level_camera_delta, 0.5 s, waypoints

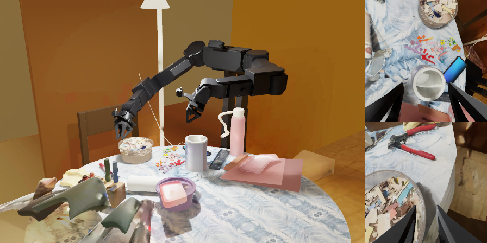R -318 716 1728, -22 69 -69, -88 17 45, 28. L 30 538 1540, -42 87 26, 15 -22 96, 63. Camera 811, 0 34 94, 100 0 0

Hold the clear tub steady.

R501507501501499500501 L441531528494493499499
